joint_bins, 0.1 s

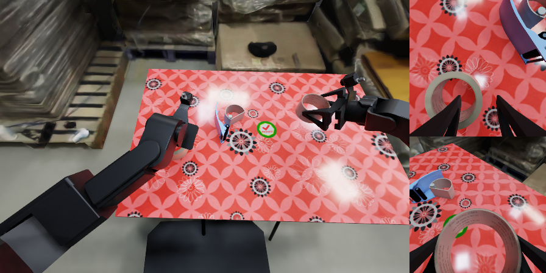R joints -15 54 24 -81 -48 38 19, 562 -323 141, 60 60 -53, 70 -71 0, 82. L joints 19 -20 -51 107 19 34 -77, 493 73 96, 43 -16 -89, -34 -94 0, 45. Torso joints 47. Base. Camera 214 27 576, 49 -3 -87, -2 -100 2

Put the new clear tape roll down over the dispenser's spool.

128 128 128 128 128 128 128 104 128 126 123 125 131 129 133 112 128 128 128 128
